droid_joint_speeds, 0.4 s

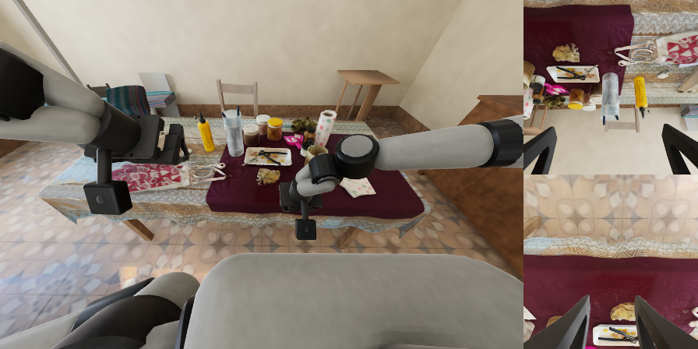R joints -76 53 -90 -132 -41 -10 -67, 330 -37 230, 17 1 -99, 0 100 1, 37. L joints 59 89 124 -126 35 -71 -99, 314 254 442, 55 -5 -84, 5 100 -3, 89. Torso joints 709. Base. Camera 63 59 648, 69 0 -72, 1 -100 0

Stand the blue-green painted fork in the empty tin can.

[0.00, 0.00, 0.00, 0.00, 0.00, 0.00, 0.00, 0.60, 0.00, 0.00, 0.00, 0.00, 0.00, 0.00, 0.00, 0.01, 0.000, 0.050, 0.007, 0.003]
